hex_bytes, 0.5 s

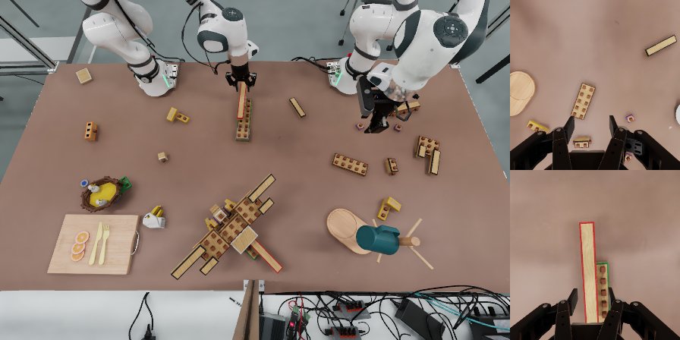R -73 819 718, 3 100 -1, 100 -3 -8, 53. L 394 658 414, -1 100 0, 2 0 100, 59. Camera 939, -2 94 34, 100 2 0

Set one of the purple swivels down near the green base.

800803811800800800691800800800800800800560
